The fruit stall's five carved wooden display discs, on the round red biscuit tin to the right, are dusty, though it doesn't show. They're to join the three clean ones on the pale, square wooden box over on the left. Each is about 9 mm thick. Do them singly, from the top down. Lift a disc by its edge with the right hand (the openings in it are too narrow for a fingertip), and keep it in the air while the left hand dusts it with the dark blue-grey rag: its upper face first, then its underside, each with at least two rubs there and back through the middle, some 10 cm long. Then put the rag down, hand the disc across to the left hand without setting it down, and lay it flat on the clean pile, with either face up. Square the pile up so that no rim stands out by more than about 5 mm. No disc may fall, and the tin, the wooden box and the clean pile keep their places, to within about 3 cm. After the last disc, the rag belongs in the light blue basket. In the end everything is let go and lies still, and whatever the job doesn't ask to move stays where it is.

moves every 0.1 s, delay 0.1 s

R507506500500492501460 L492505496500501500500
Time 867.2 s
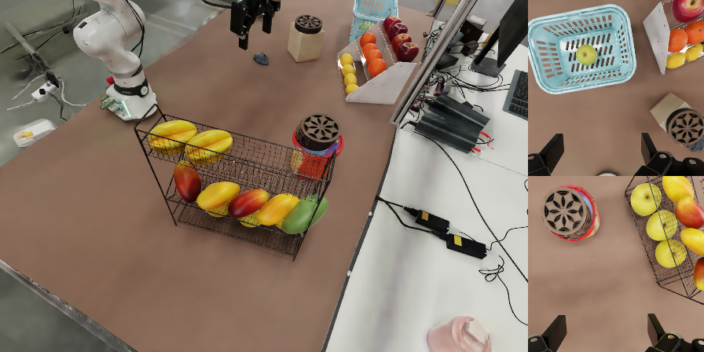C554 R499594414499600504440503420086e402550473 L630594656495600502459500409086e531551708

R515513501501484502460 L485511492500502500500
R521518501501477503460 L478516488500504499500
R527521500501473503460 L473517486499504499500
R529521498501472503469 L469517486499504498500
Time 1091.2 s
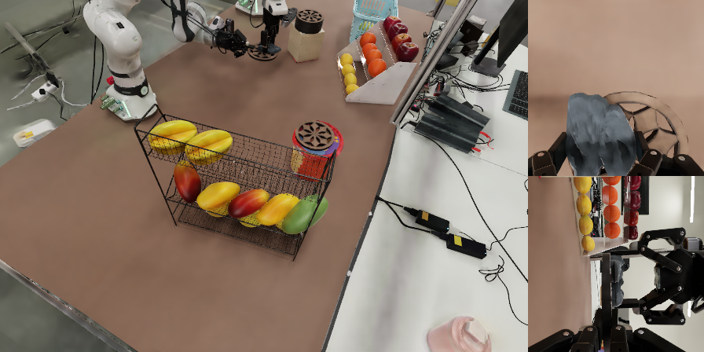C554 R499681556591499458500400502011e423576532 L513682554499600497457497410075e521568666

R500502506 L476515448504499498490
R500502506 L478516447503498498490
R500502506 L482516455503498498490
R500502506 L495516483503498498490
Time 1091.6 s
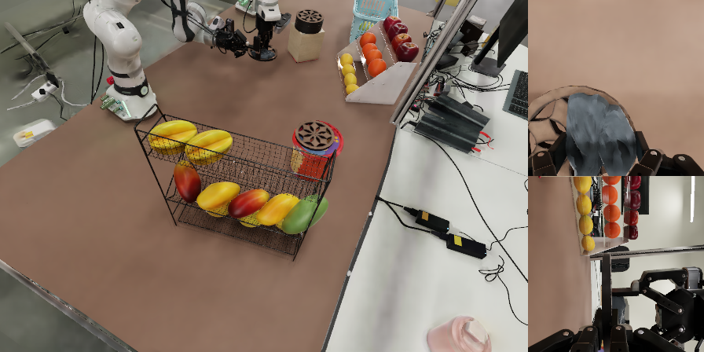C554 R499682556591500458500400501011e423576532 L506682541498600498457497410075e519576658

R500502505 L508516509503498498490
R500500504 L518514529503498497490
R500499502 L523512542502498497490
L526511553502498497490
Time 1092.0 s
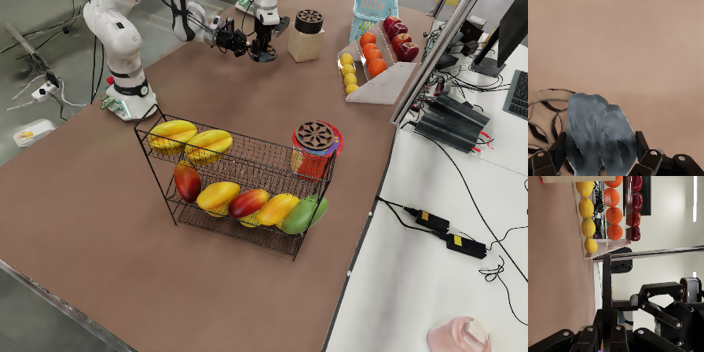C554 R499682558591502459501400499011e423576532 L508684542498600498458497409075e520577657

R499499497 L526511561503499498490
R500499495 L524511566503500498490
R500499495 L520510568503500499490
R500499494 L518510569
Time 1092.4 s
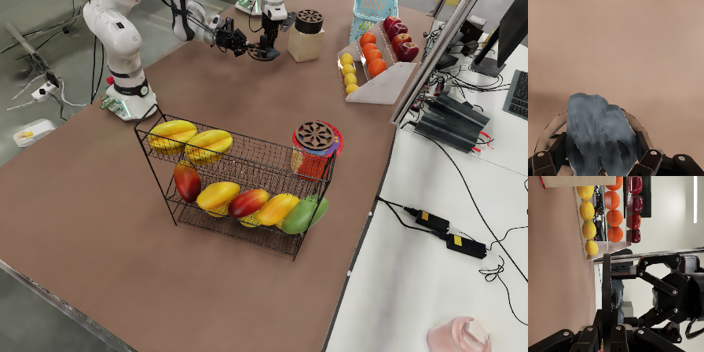C554 R499682559591502459501400499011e423576532 L516684552500600498459498409075e521570664

R501499495 L512510560503501500490
R501499496 L501506560
R501499497 L491503561503501500490
R501499498 L484501561503501500490
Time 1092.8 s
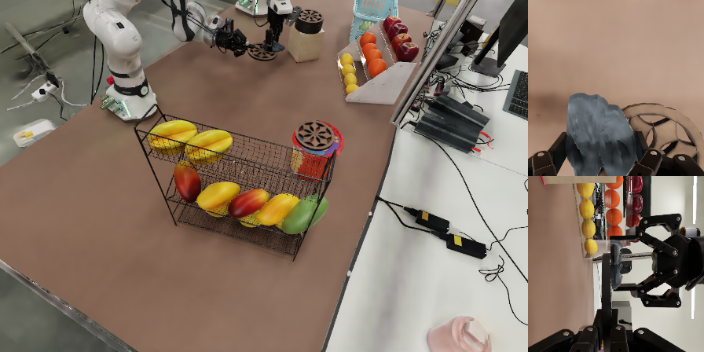C554 R499682558591501459501400501011e423576532 L520683566500600497459497409075e521562674

L481501564503501499490
L481501566503501499490
R501503501 L482501564
R500503501 L483510562
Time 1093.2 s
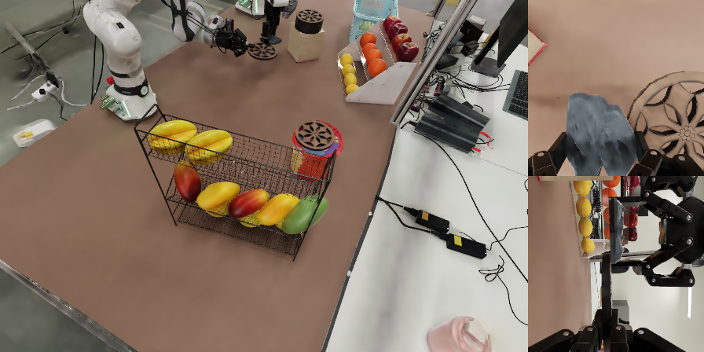C554 R499681557591499458500400502011e423576532 L516682579499600499459498409075e517556683

R500504502 L484518560
R499510503502499503490 L486519551
R498512503502499503490 L489526540
R498513503502499504490 L491531531
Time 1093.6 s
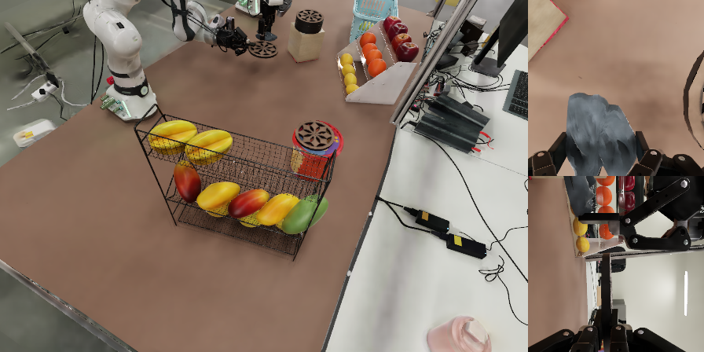C554 R499679557591497458498400502011e423576531 L512689593499600501459500409075e514553688

R498512503501499503490 L492533524
R498509502 L493539517
R499506500 L494544512
R499504500 L495545508
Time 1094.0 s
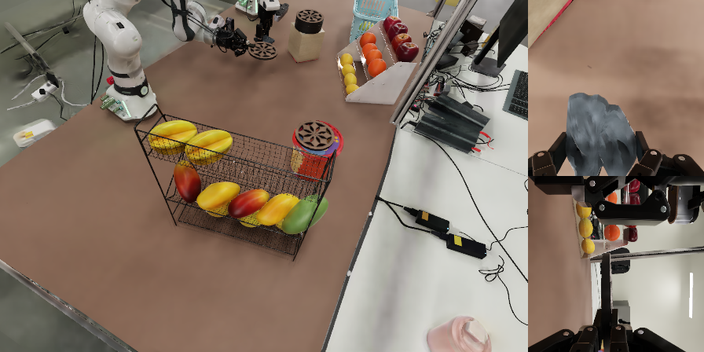C554 R499681557591500459500400501011e423576532 L510699600499600500458500409075e515554686

R499503500 L494543506
L493538504
L493531502
L493525501
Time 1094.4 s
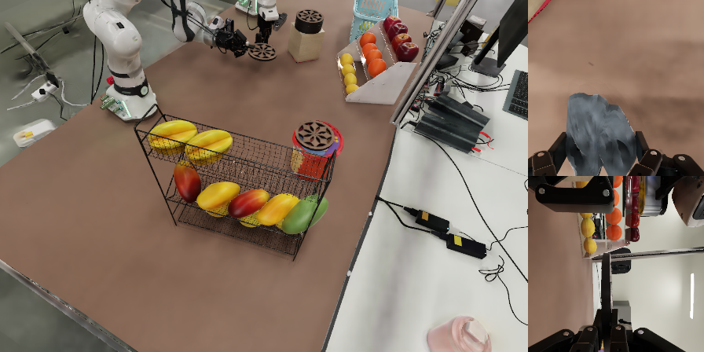C554 R499682557591501459501400501011e423576532 L510711602499600500459500409075e518558680

L494519500
L494515499
L495513499
L495512498
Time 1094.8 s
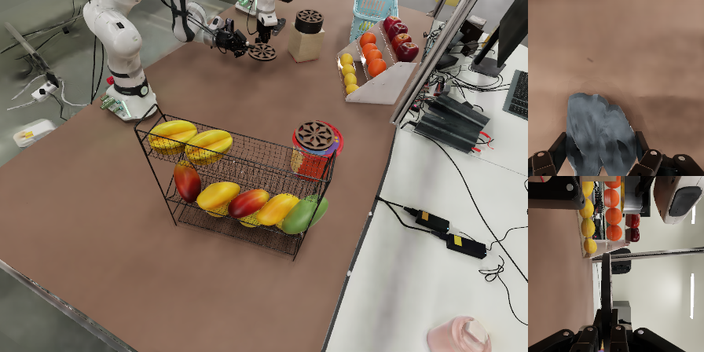C554 R499682557591500459501400501010e423576532 L509716603499600500459500409075e520560676

L495511498
L495512497
L495510496
L495507496500500499514
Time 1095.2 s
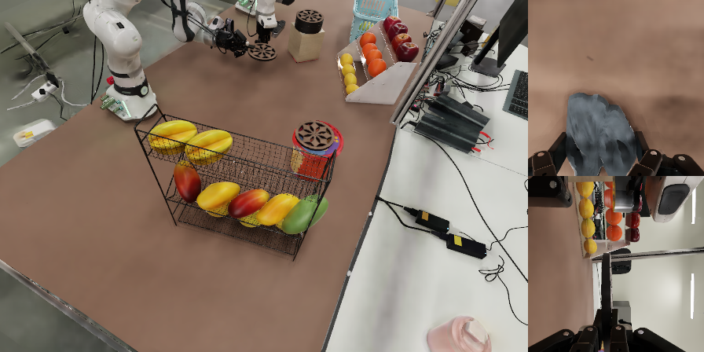C554 R499682557591501459501400501010e423576532 L509718604499600500459500409075e520561674

L495505495500500499511
L495504495500500499511
L496504495500500499507
L496503495
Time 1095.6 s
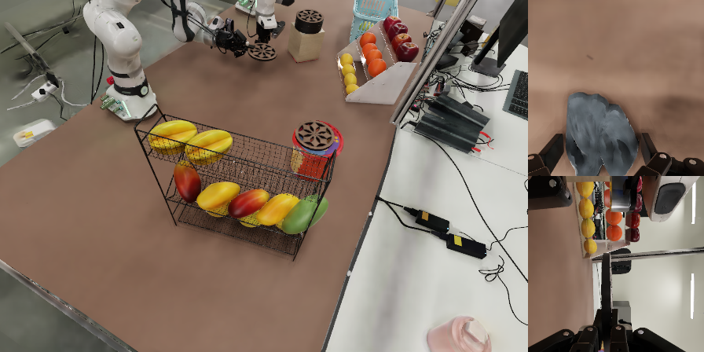C554 R499682557591501459501400501010e423576532 L509719604499600500459500409086e520562673

L496503496
L497502497
L499501498
hold
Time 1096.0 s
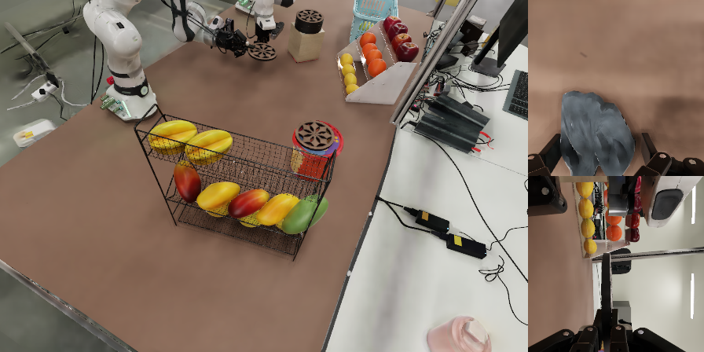C554 R499682558591500459501400500010e423576532 L508720602499600500459500409086e520563672

hold
hold
hold
hold
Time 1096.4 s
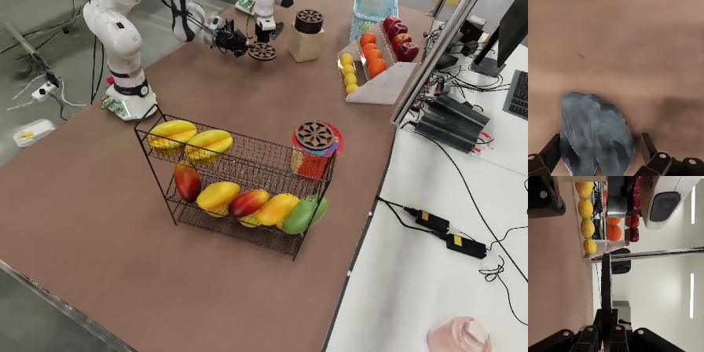C554 R499682557591500459500400501010e423576532 L508720602500600500459500409086e520562673

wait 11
R500500500486500507490 L500484501
R500500500472500513490 L500469501
R500499500462500518490 L499456500
R500499500456500520490 L499447501
R500499500453500522490 L500444503
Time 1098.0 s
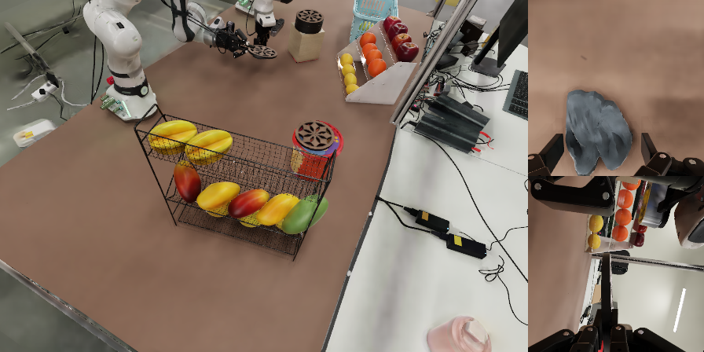C554 R499682558591500459514406531010e423576532 L508711601500600501459501409086e518559678

R500499500453500522490 L500446506
R500500499450500523490 L501448505499501500464
R500500499446500525490 L502449503500501501464
R500500499454501522490 L501459502500501501466
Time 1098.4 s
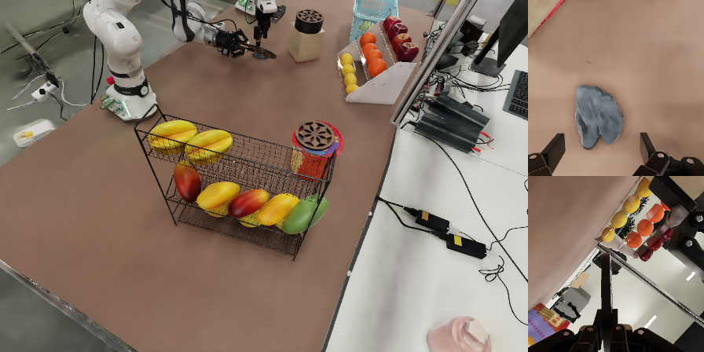C554 R499682558591500459531437571010e423576532 L508696600501600500459501409073e513553688

R499500499449501524490 L502460495500501501477
R499500499443501527490 L502461487500501502487
R499500499456501521490 L503462477
R499501498473501514490 L504463469
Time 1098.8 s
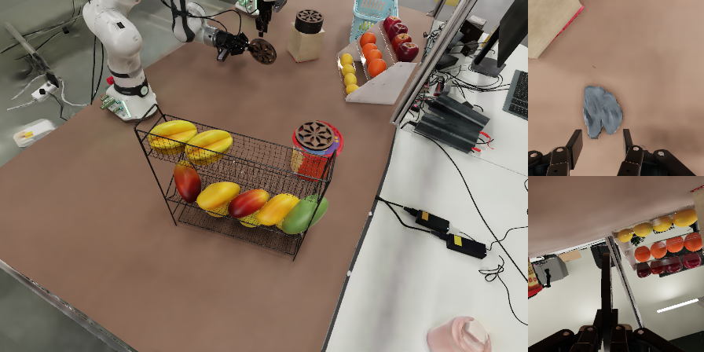C554 R499682558591499460540488591010e423576532 L510684597503600500459501409050e510550695

R499501498488501507490 L504466464500501503500
R499501498494502504490 L504470460500501503500
R499501498497502503490 L504474458500501504500
R499501498498502503490 L504477455501501504500
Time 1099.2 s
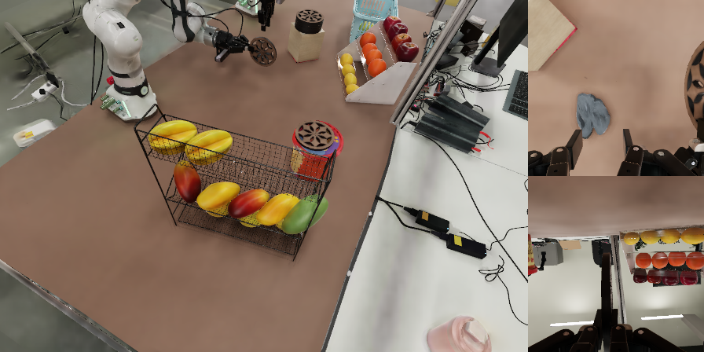C554 R499682557591499459541499591010e422577533 L512673588503600499459501409050e510551694

L505481452501501504500
L505483450501501503500
L502486447501501503500
L498489446
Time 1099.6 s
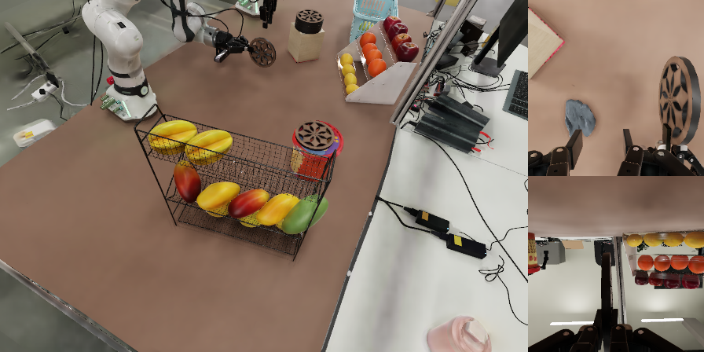C554 R499683557591500458542501591010e422576533 L514665577502600499459500409050e513553689

R500498499 L492494447
R500497499 L488499451
R499498499 L488502456
L491505467
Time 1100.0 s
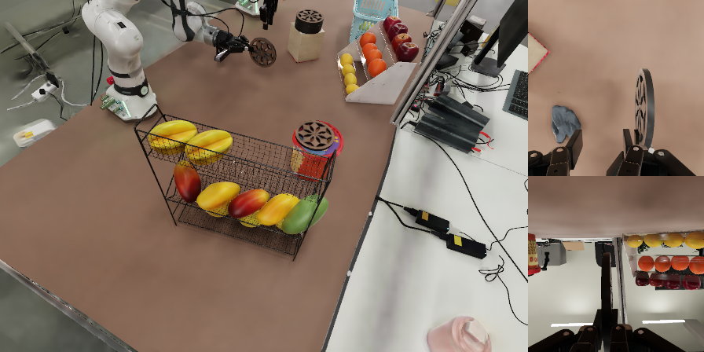C554 R499682557591500458542501591010e421576533 L512661565502600499458500409050e516557681

L492506472
R499500498 L493506475
R499500498 L493505477
L494505479
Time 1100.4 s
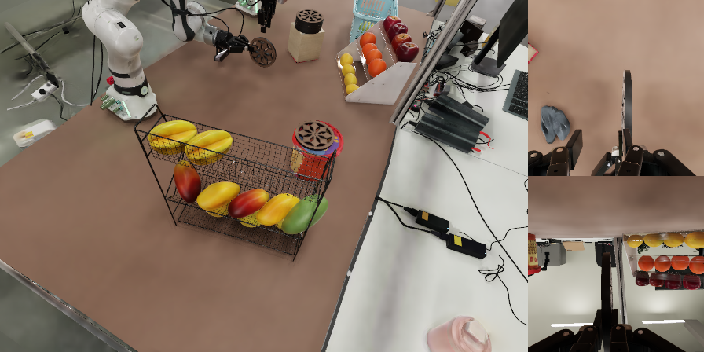C554 R499682557591500458542501591010e421576533 L510662560501600500458500409050e518560675

L494505480
L495506481
L495506482
L495506482
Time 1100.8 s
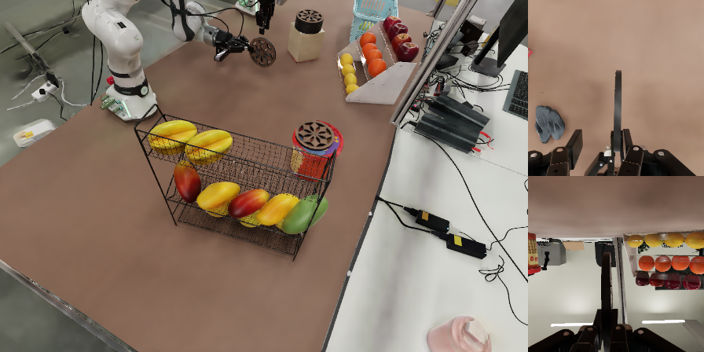C554 R499682557591500458542501591010e421576533 L509662556501600500458500409050e518562673

L497506485
L498506487
L499506490
L499505491
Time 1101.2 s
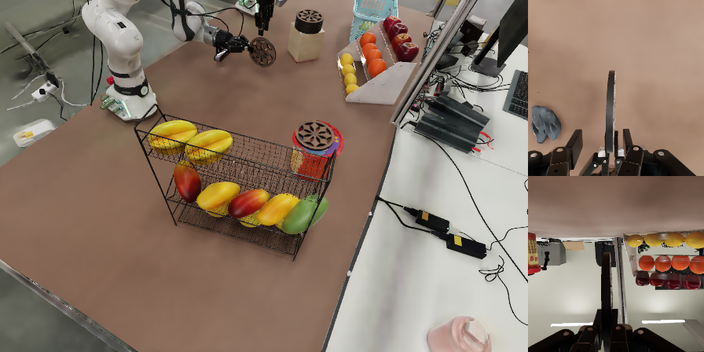C554 R499682557591500458542501591010e421576533 L508662555501600500458500409050e518564671

L499505492
L499505493
L499505493
L499504495
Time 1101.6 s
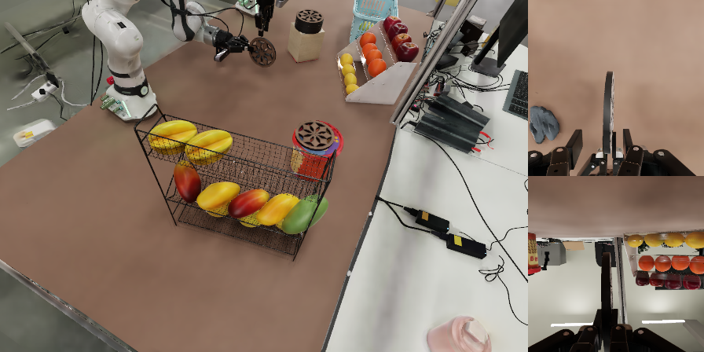C554 R499682557591500458542501591010e421576533 L508662553500600500459500409050e518565670

L500502497
hold
hold
L500498501
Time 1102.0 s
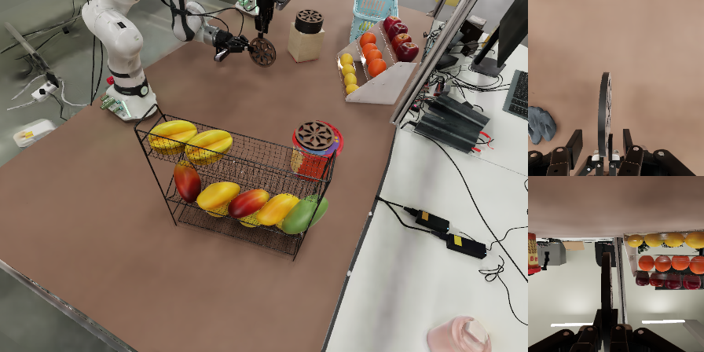C554 R499682557591500458542501591010e421576533 L508663552500600500459500409050e519566668

L500499502
hold
L500499502
L500499502
L500499502
L500499502
L500499502
L501514502
L502529502
L502530502
L501529499
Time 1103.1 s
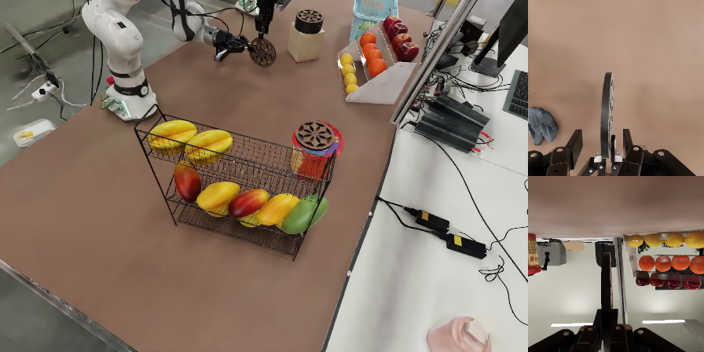C554 R499682557591500458542501591010e421576533 L509667554500600502459502409050e519566668

L500524496
L499517494
L499511494497500500500
L498508494497500500500
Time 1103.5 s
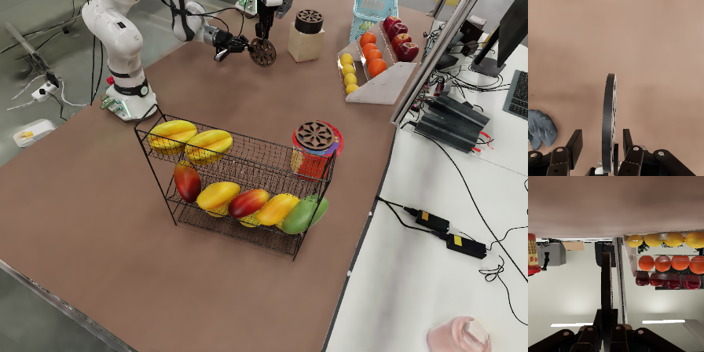C554 R499682557591500458542501591010e421576533 L509672554500600503459503409050e520567667

L498507495497500500500
L499507495497500500500
L499507495497500501500
L499506496498500501460
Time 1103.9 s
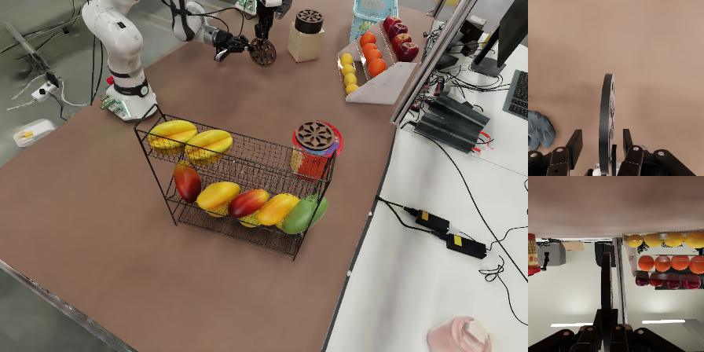C554 R499682557591500458542501591010e421576533 L509672553501600501458501409050e519568666

L499504498499500501460
L499502499499500500460
L500500500500500500463
L500499500500500500473
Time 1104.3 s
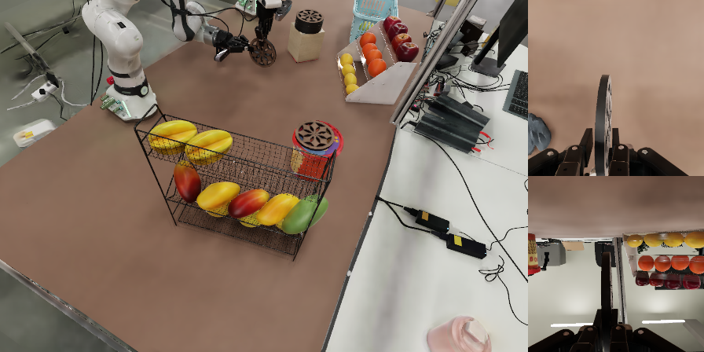C554 R499682557591500458542501591010e421576533 L509674553500600500458500409016e520568666

L500499500500500500483
L500499500500500500489
L500499500500500500489
L500499500500500500489
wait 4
R500501500500500500522
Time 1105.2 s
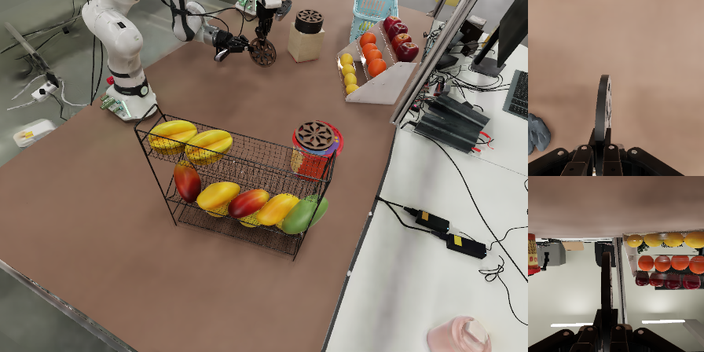C554 R499682557591500458542501591010e421576532 L509674553500600500458500409010e520568666

R500501500500500500522
R500501500500500500521
R500501500500500500513
R500501500
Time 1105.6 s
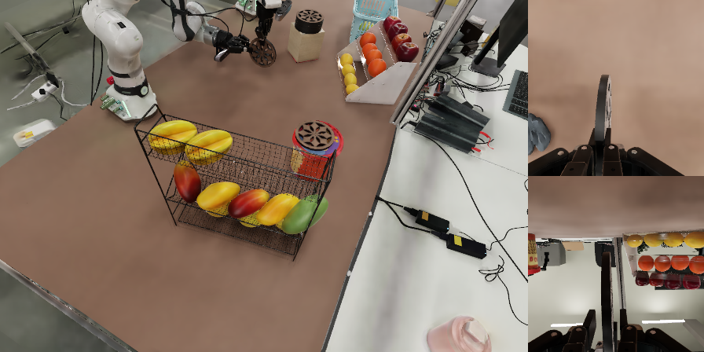C554 R499682557591500458542501591030e421576533 L509674553500600500458500409010e520568666

R500501500
R500500500
R500500501
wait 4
R487500506 L507493497
R474500512 L513487494
R470496497 L518481502
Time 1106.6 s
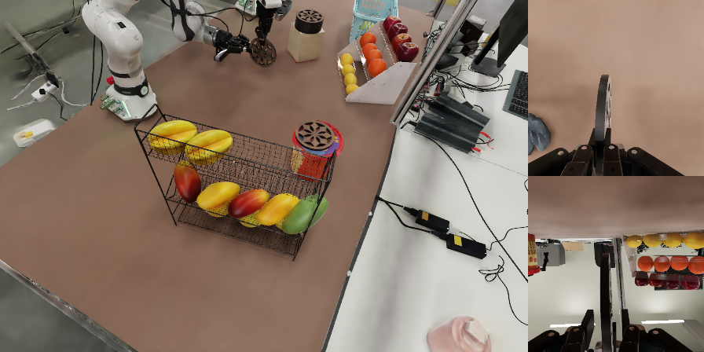C554 R497683559591501459541501591032e421576533 L509673552500600499459499409010e520567667

R470492477 L521478511
R475488463 L519478519
R483483451 L516477526
R489479446 L512478533503502502490
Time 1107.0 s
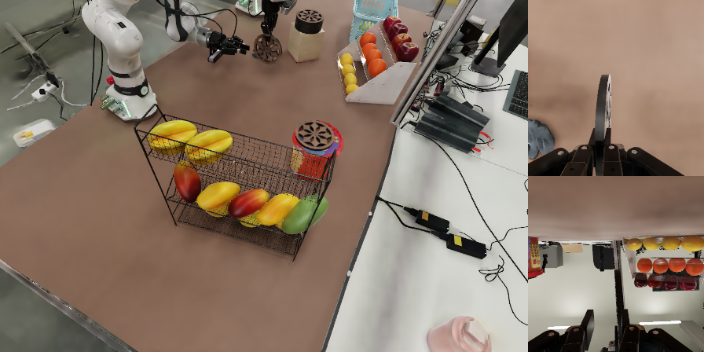C554 R490684554592501460540501592032e419574532 L516666552502600498460499408010e520565670

R494478447 L508481535503502502490
R500479446504505502500 L506481538503502502490
R506482447507506506500 L505481539503502502490
R509484451508506507500 L503482538502502502490
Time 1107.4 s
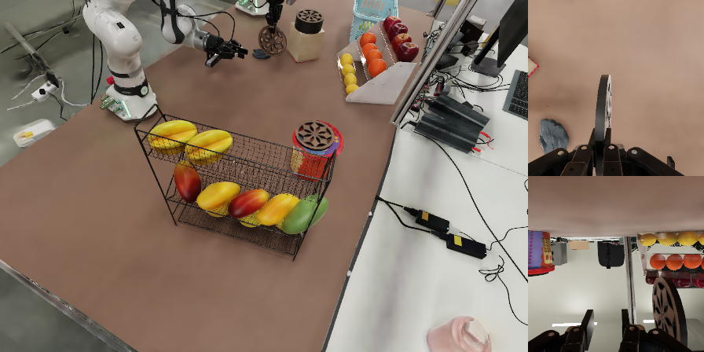C554 R490681542591501458542501591032e418569527 L519661558502600498460499408010e519561675

R514483451509507508500 L502483537505503500490
R516483452510507508500 L501484537508505497490
R517485456509506508500 L500487534509506495490
R519485457508505509500 L500488531510507492490
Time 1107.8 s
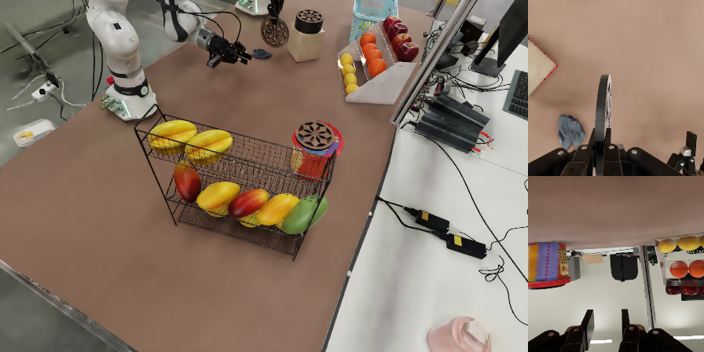C554 R495679527586514451550494587032e414560515 L521654567505600502458504409010e517557681

R520486457508505509500 L502489529512509489490
R519486459507505509500 L502490526512509488490
R519486459507505509500 L502488524513509487490
R519486459508505510500 L502486521514508487490
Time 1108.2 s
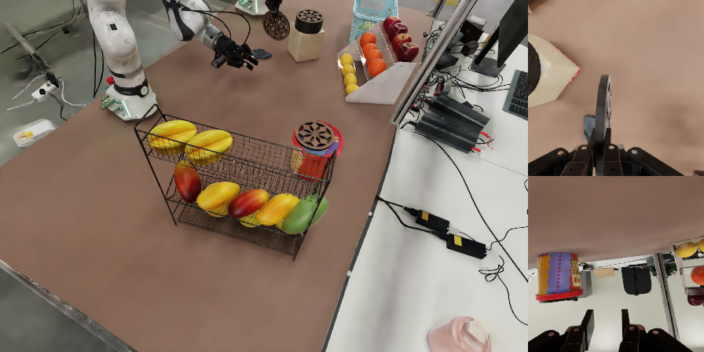C554 R502677514581525447556491582032e409555506 L521652574517598511452518414010e515555683

R518487461507504509500 L503485518513507488490
R519486460508504509500 L503485517513507488490
R519486459508504509500 L503486516513507487490
R518487462507504509500 L502489515513507488490
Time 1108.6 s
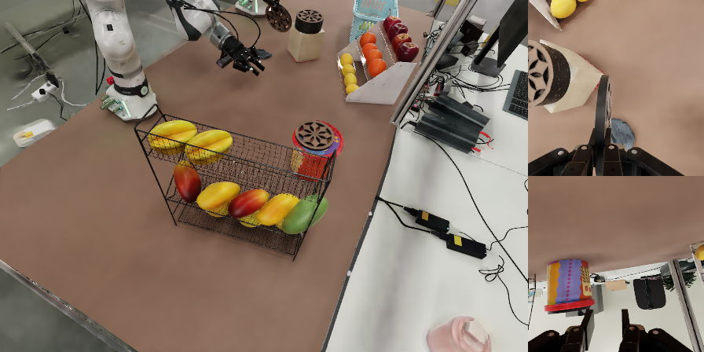C554 R508676502576536445562489578032e405552498 L523647581532593521450535421010e512555683

R520487462508504509500 L501489515513507488490
R522487463508505509500 L501490515514508488490
R523487466508504508500 L502490513514507488490
R524488464508505509500 L502489513514508488490
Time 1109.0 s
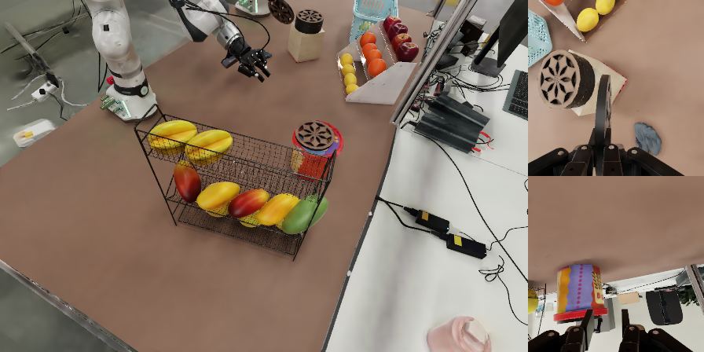C554 R513674492570545444567488574032e403550493 L524644585544586527451548428010e510556682

R524489463509505509500 L502489514515508488490
R523489465509505509500 L502489513514508489490
R523489465509506509500 L503489514515508488490
R524489464510506509500 L504489515515508488490
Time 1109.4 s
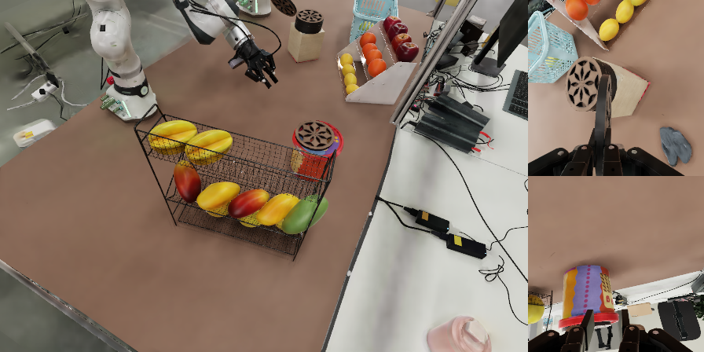C554 R520672478562556445572488568032e403550489 L525639591559574533454564438010e508557680

R523490467509506509500 L504491515515508489490
R525491466509505509500 L507493516516508488490
R527493465510505509500 L510496517516509488490
R527496467510505509500 L511498518516509488490
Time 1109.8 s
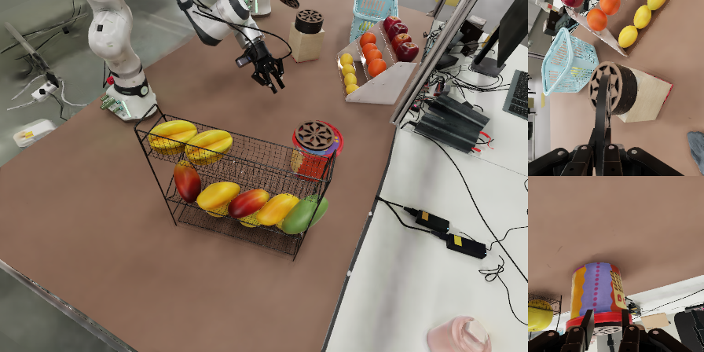C554 R524669468554564445577489563032e403550486 L527636595568564536459574447010e506557679

R529496465510505509500 L513502518516509488490
R531496465510505509500 L515504517516509487490
R530496467509504508500 L515506516516508487490
R532496466509504508500 L516509514516508487490
